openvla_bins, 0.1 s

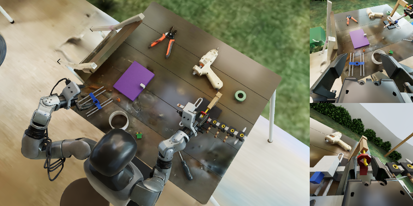R 207 46 1118, 67 -64 37, 69 36 -63, 30. L -272 -31 1086, 70 -22 68, 53 80 -28, 82. Camera 1237, -1 -29 -96

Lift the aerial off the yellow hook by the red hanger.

128 128 128 128 128 128 0 128 128 128 128 128 128 255
